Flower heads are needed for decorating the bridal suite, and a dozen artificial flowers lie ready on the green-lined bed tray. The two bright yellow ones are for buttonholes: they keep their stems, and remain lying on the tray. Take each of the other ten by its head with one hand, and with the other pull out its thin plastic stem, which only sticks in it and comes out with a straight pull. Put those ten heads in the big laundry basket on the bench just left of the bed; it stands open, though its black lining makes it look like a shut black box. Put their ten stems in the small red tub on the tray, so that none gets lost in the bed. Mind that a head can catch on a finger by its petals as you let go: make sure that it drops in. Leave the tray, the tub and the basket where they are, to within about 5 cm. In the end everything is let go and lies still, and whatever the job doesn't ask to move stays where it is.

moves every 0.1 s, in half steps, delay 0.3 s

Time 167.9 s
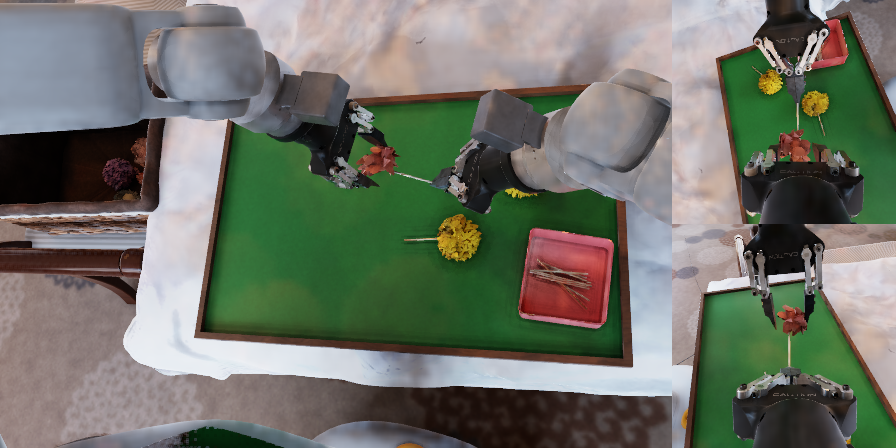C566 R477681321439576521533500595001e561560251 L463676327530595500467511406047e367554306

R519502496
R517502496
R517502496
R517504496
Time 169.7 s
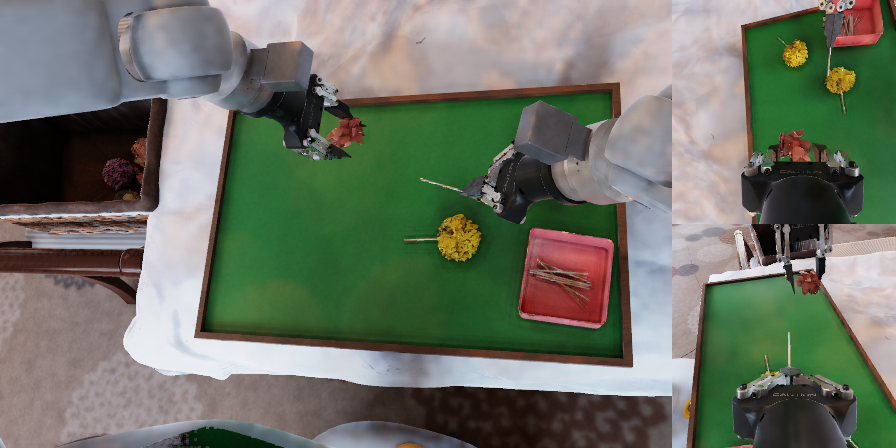C566 R485683318439576522533500594001e564562246 L452679340529595506481512403047e362555304

L188560592508434514490e426528461
L241552563505448514490e442524470
L252546520504454512490e448522468
L203548502506446515490e440528459
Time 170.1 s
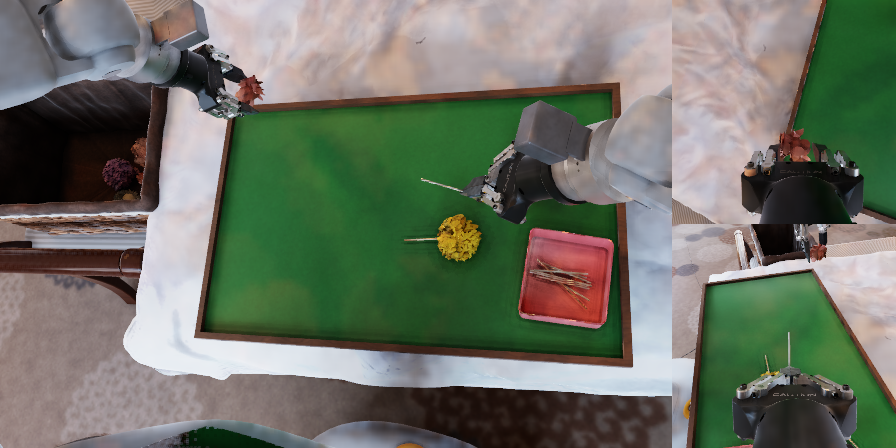C566 R485683318439576522533500594001e564562246 L400691371517596522526517405047e347559298

L255544486502458516490e453524467
L308532467501468512490e464520474
L315524467504470512490e466518473
L326528454499472513490e468520476
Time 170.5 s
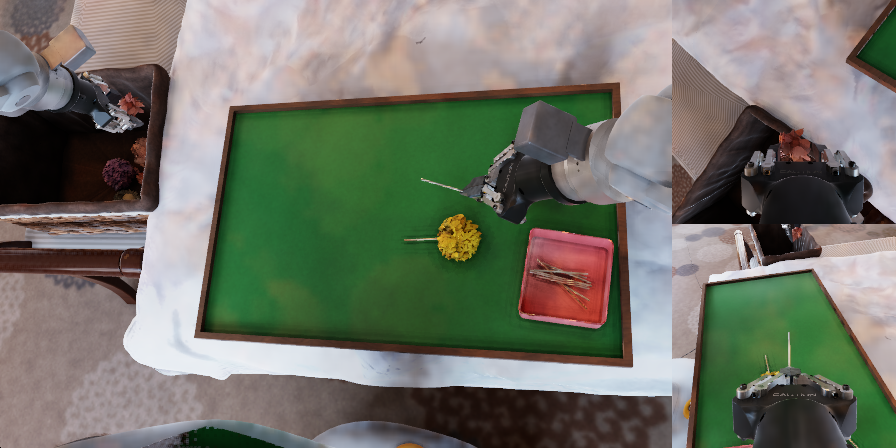C566 R485683318439576522533500594001e564562246 L349700377499596528554524419047e335565292

L432512477501488504490e489508491
L489500498
hold
hold
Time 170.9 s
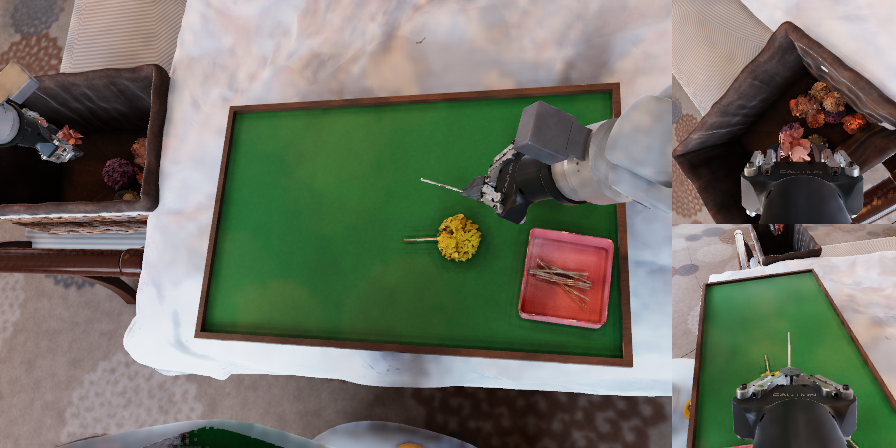C566 R485683318439576522533500594001e564562246 L313706370486595527567529432047e329568286

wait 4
R514506488500500497500 L498522501497500500490
R529510475498500494500 L497544502
R535510470497502492500 L495554503496502498490
R533510474498502494500 L496554505
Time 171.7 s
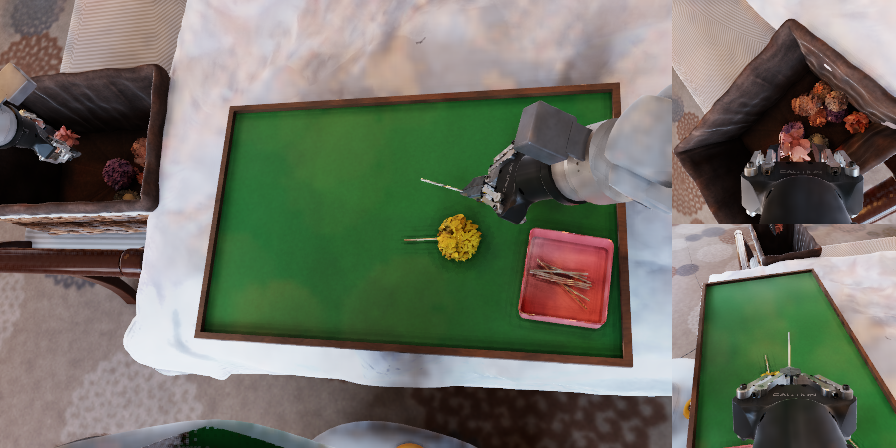C566 R486683317439577521533499594001e564561246 L312707370485595527568530433047e329569287

R533510474498504494500 L493552507497500500490
R535512473497504492500 L493554505494500499490
R532510473498502494500 L495552506
R533510474498502494500 L493552507497500500490
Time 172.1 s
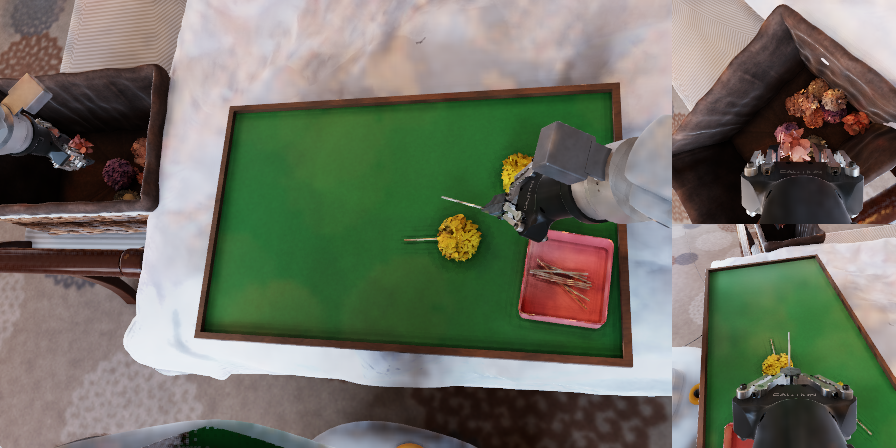C566 R493686312443580520533500594001e566560242 L311717370487596525568527432047e331576292

R535510473498502494500 L493554505
R533510474498502494500 L493552505497502500490
R534512471497504492500 L495554503496502498490
R532512473497504492500 L495552506
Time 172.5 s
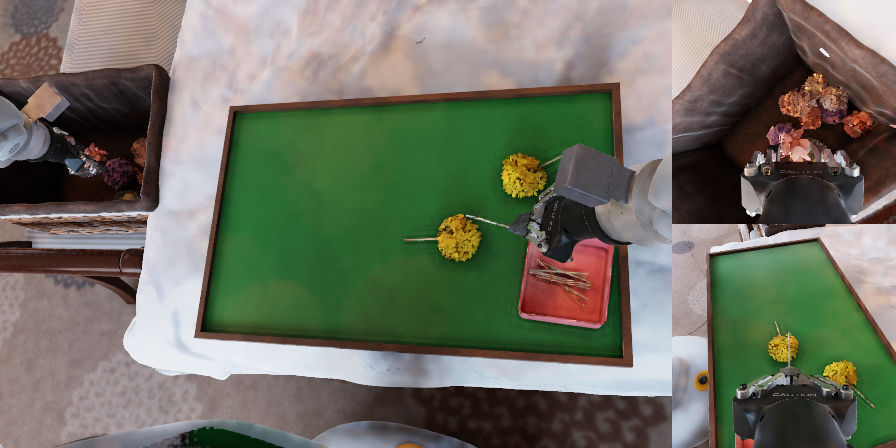C566 R499689307447583519534500594001e567560238 L311727370488597522568524431047e335584297

R530516474498502494500 L493554507497500500490
R532520475498502494500 L496554505
R528524478498502494500 L493554507497500500490
R527526479498502494500 L493554505496500498490
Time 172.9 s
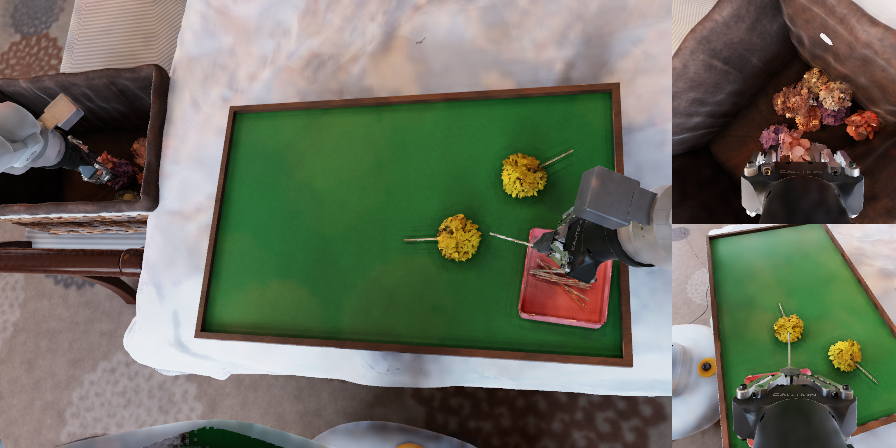C566 R506692300453586518536500593001e569559234 L310739371490597520568522430047e339595301

R522532479498502494500 L493548507
R521538481497502495500 L493542507497502500490
R516538481 L495522503497502500536
R517540486498502497500 L495504506501500502536
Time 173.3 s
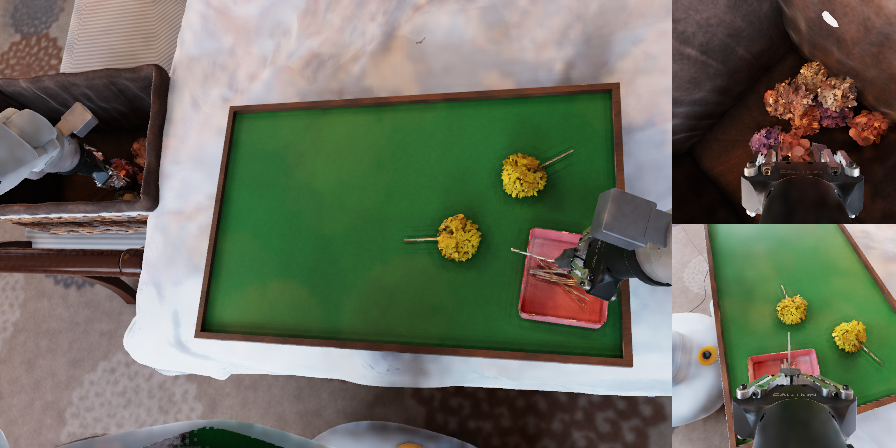C566 R512697296457588518537499593001e570560232 L309750371491598518569519430047e343608303

R512538489 L499496506501500502531
R509536491 L501498502500500500512e510496508
R503520498500500500520 L499498498e511496509
R500506500500500500520 L499498498
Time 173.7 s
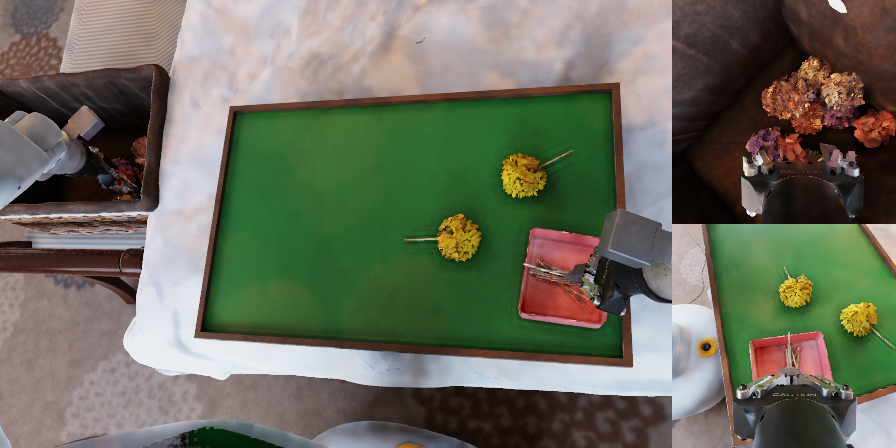C566 R516705293459590517537500593001e570563234 L309754372492598517568518429075e346615303

R498484504503500500516 L501470502
R500470503502498503505 L503444500
R504454502502498503514 L500414500
R511448505502498503514 L503404490501498502500
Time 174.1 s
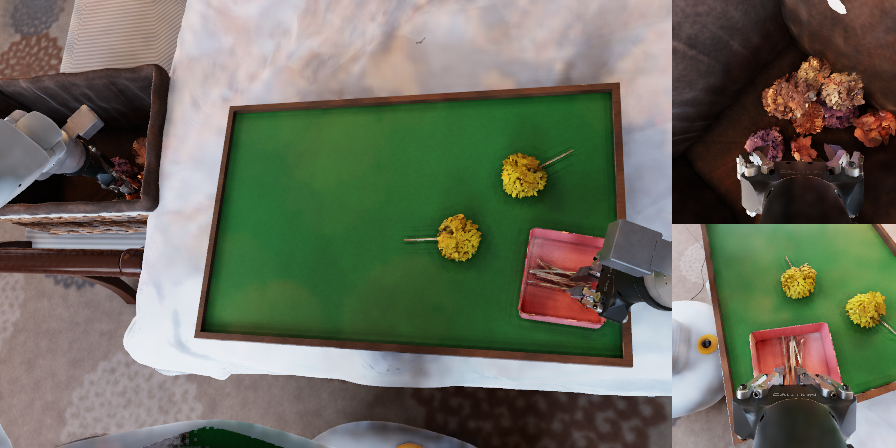C566 R516708292459590516537500593018e571565235 L309753372491598517568518429081e346612304

R515442507502498503540 L506398488
R520442508502498503540 L513400484
R520442508502498503540 L509400481502498499500
R523444508505498504531 L507398483
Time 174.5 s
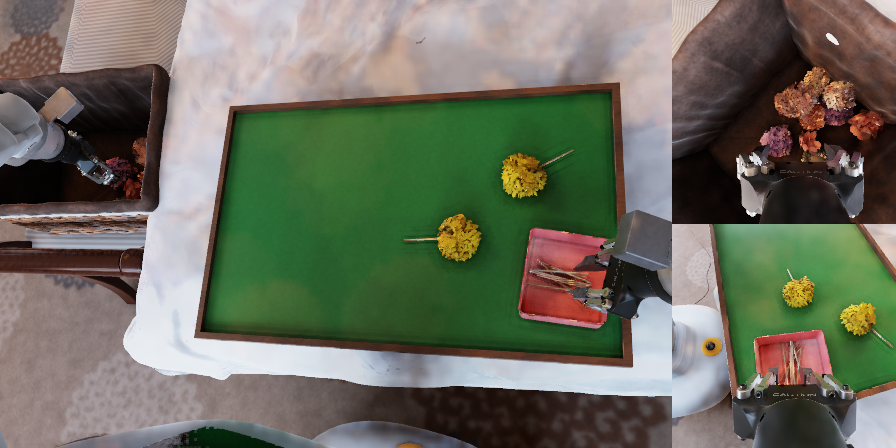C566 R517701291457589516536500593031e571561230 L309738373490598518567520429081e342597304

R524442510505498504519 L507400478
R523444508502500503509 L506400481
R522442511502500503500 L505400479500496500500
R521442509503498505500 L503400480
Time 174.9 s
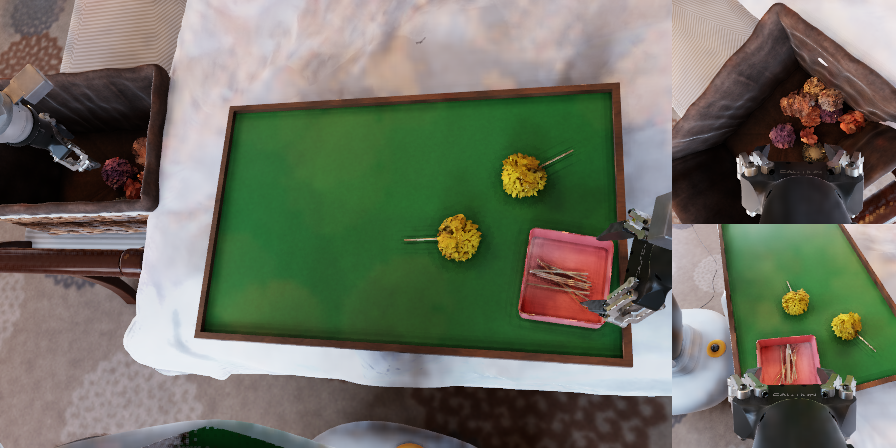C566 R521689292454587516533500594085e571556221 L312715371490598519567521428081e337574296

R524442510505498504500 L505400479502496499513
R523442508 L503398480503496500513
R513464508 L499442481500496500509
R505486507 L495484486e512480496
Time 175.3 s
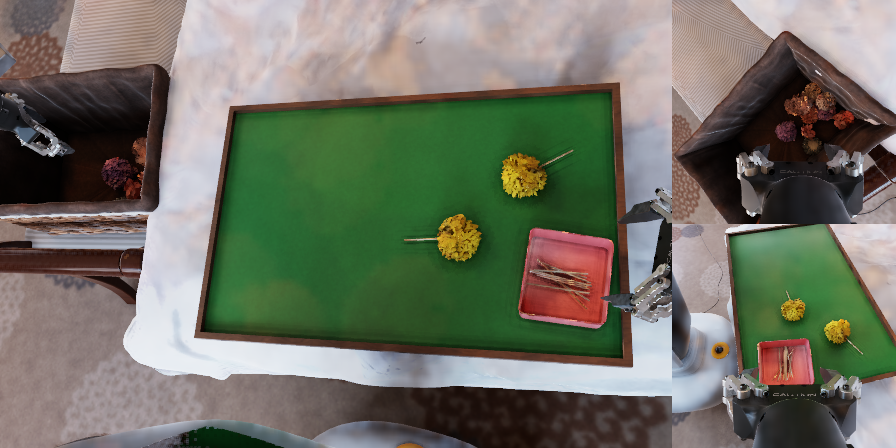C566 R525678292451586515531501595090e570553214 L314694369490597520567522429083e335559288

L490506483
L491504487
L489504488
L491504487
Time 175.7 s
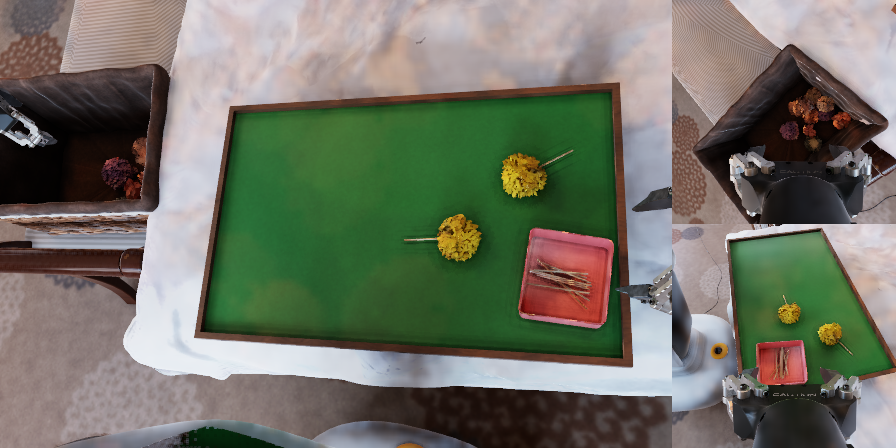C566 R528672293451586517531499595090e570551210 L316683369489597521567523429094e335551283

L494502492
hold
hold
hold
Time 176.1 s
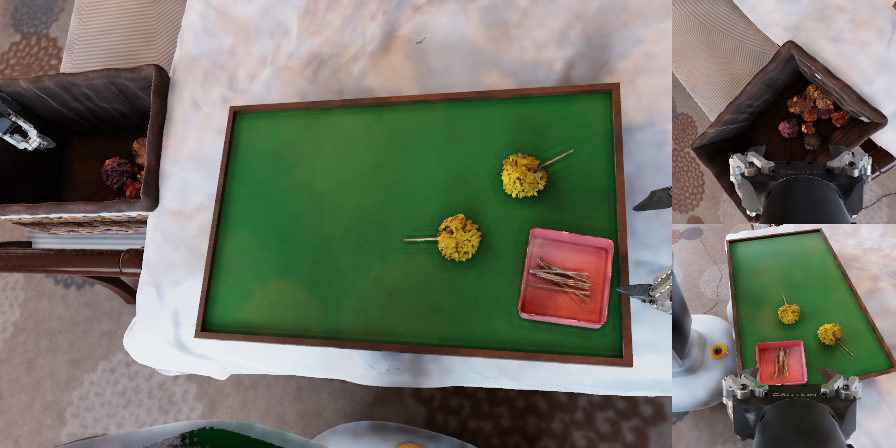C566 R528672293451586517531499595090e570551210 L315684367489597520568522430094e336551284

hold
hold
hold
hold
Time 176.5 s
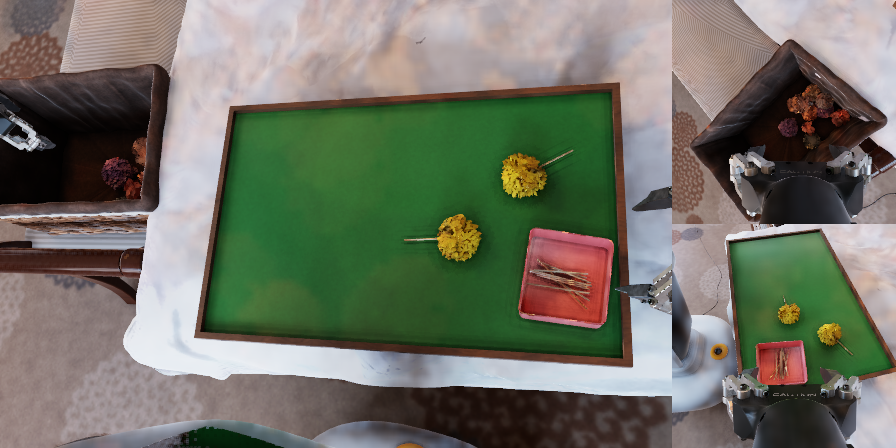C566 R528672293451586517531499595090e570551210 L315684367489597520568522430094e336551284

hold
hold
hold
hold
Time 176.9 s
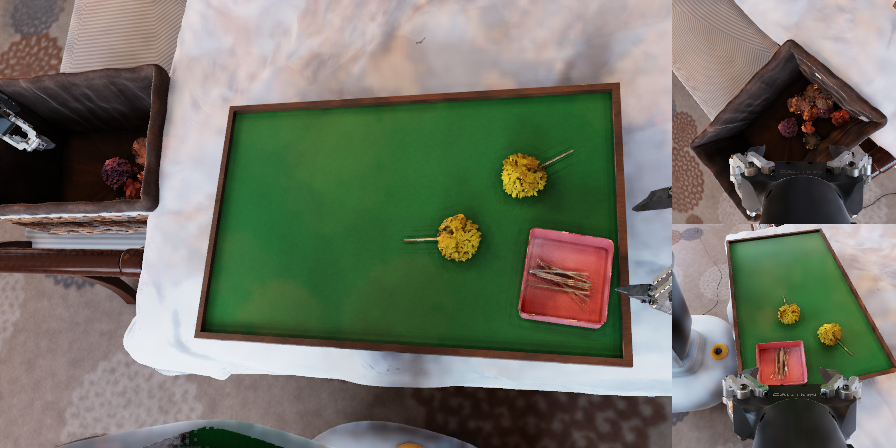C566 R528672293451586517531499595090e570551210 L315684367489597520568522430094e336551284

hold
hold
hold
hold
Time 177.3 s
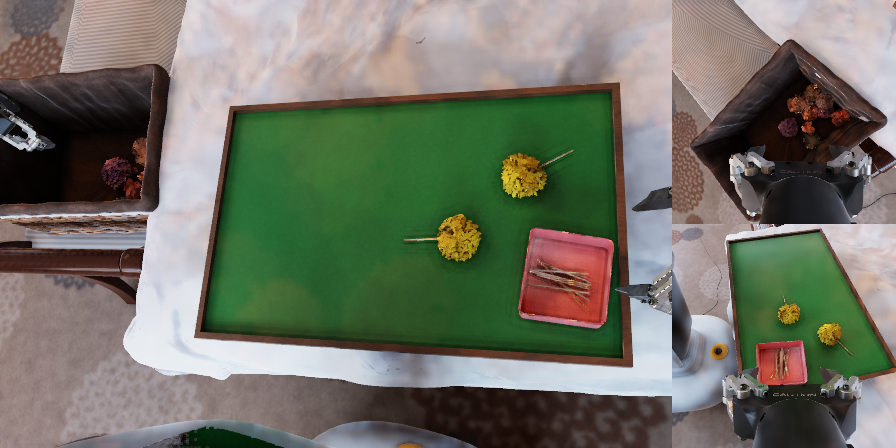C566 R528672293451586517531499595090e570551210 L315684367489597520568522430094e336551284

done
